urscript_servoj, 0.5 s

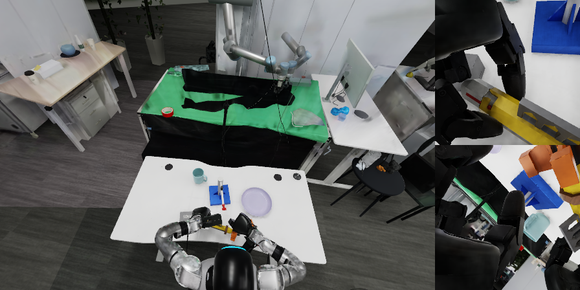R joints -19 -54 48 -29 -73 3 7, 261 -66 128, 44 -6 -89, 29 95 8, 46, tips -11 56 132, -10 111 130, -48 45 62. L joints -53 54 -79 -14 -39 49 24, 270 98 82, -27 -29 -92, -96 19 22, 27, tips 5 -72 131, 6 -104 130, -40 -46 63. Camera -86 56 1163, 66 2 -75, 5 -100 2
servoj([-0.3314, -0.9478, 0.8391, -0.4976, -1.2716, 0.0545, 0.1141]) # right
rq_move(141) # right
set_thumb([-0.011, 0.056, 0.132]) # right
set_index([-0.010, 0.111, 0.130]) # right
set_middle([-0.048, 0.045, 0.062]) # right
servoj([-0.9268, 0.9450, -1.3809, -0.2434, -0.6726, 0.8497, 0.4201]) # left
rq_move(185) # left
set_thumb([0.005, -0.072, 0.131]) # left
set_index([0.006, -0.104, 0.130]) # left
set_middle([-0.040, -0.046, 0.063]) # left

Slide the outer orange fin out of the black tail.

servoj([-0.3071, -0.8990, 0.9214, -0.4971, -1.4685, 0.0746, 0.1143]) # right
rq_move(145) # right
rq_move(254) # left
set_thumb([0.005, -0.072, 0.130]) # left
